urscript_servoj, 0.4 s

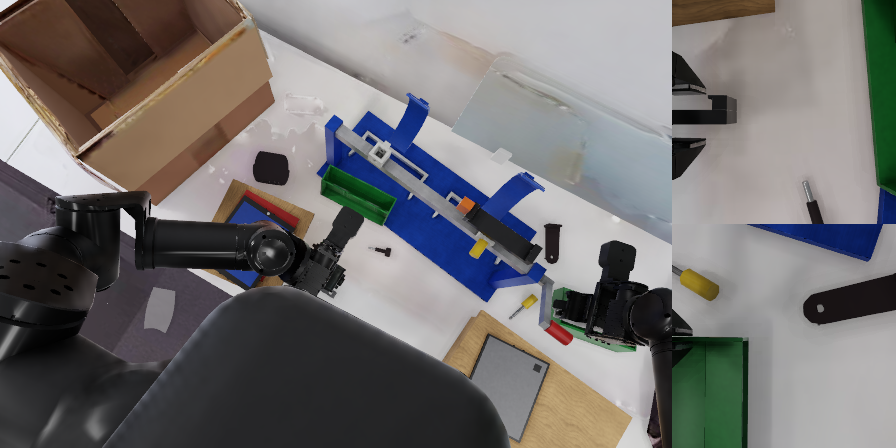R joints -30 -47 48 -69 -69 69 -10, 380 -393 52, 1 0 -100, 15 -99 0, 3. L joints -11 35 -67 -99 97 28 66, 228 82 19, 13 -2 -99, -7 -100 1, 33. Camera 159 20 966, 17 9 -98, 47 -88 0
servoj([-0.5277, -0.8173, 0.8458, -1.2053, -1.2044, 1.2057, -0.1756]) # right
rq_move(248) # right
servoj([-0.1972, 0.6077, -1.1689, -1.7318, 1.6877, 0.4818, 1.1552]) # left
rq_move(177) # left

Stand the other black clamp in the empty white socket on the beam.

rq_move(255) # right
servoj([-0.1982, 0.6054, -1.1698, -1.7308, 1.6802, 0.4784, 1.1551]) # left
rq_move(255) # left
